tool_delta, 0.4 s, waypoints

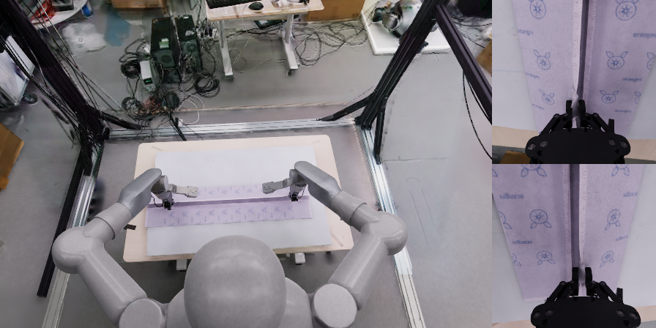R 205 1245 527, -1 99 13, -6 -13 99, 9. L -334 1250 496, 0 99 12, 6 12 -99, 9. Camera 1293, 0 88 48, 100 0 0

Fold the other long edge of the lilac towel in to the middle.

R499495512503499500491 L500504510497500501491
